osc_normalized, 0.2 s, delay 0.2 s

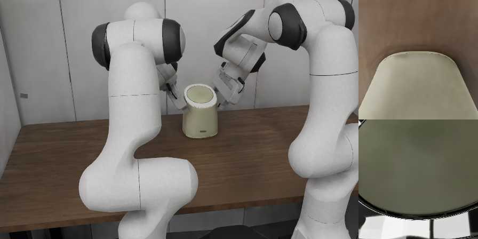R 588 -167 115, 2 53 -85, 100 -5 -1, 78. L 598 -31 116, -4 -53 -85, 100 -7 0, 78. Camera -704 366 782, 84 -25 -47, -28 -96 0

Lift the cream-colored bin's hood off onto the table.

[-0.001, -0.004, 0.000, 0.001, 0.001, 0.007, -0.79, 0.005, 0.011, 0.000, 0.001, 0.000, 0.005, -0.80]
